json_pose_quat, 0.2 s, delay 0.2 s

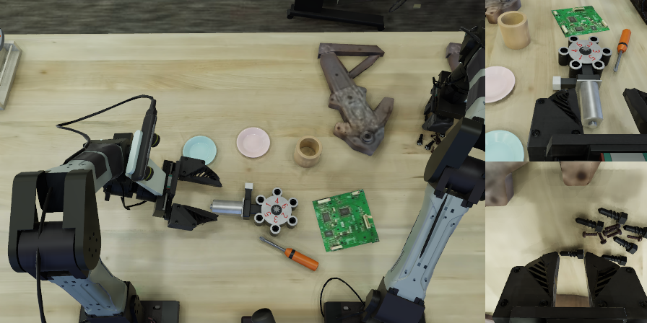R 455 -425 12, 0 1 -100, -97 25 1, 30. L 232 78 87, -8 -95 -31, -100 9 1, 58. Camera -14 7 893, 38 1 -93, 1 -100 -1
{"right": {"position": [0.455, -0.425, 0.012], "rotation": [0.002, -0.610, 0.792, 0.004], "gripper": 0.030}, "left": {"position": [0.232, 0.078, 0.087], "rotation": [0.436, 0.549, -0.594, 0.394], "gripper": 0.058}}

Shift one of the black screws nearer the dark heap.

{"right": {"position": [0.451, -0.425, 0.022], "rotation": [0.002, -0.605, 0.796, 0.005], "gripper": 0.023}, "left": {"rotation": [0.436, 0.550, -0.594, 0.394]}}
